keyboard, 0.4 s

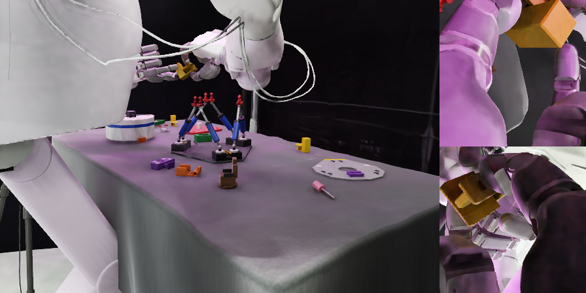R -77 28 1042, -41 52 75, 34 85 -40, 16, tips -47 -85 193, -46 -109 193, -27 -78 95, -8 -80 90, 11 -87 79. L -113 26 1053, 98 -7 -18, -20 -39 -90, 35, tips -52 73 194, -51 119 195, -30 81 94, -8 84 90, 10 90 79. Camera 267, 0 22 98, 100 0 0

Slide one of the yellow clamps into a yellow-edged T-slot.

R> x16 L> d5 f2 s2 x1
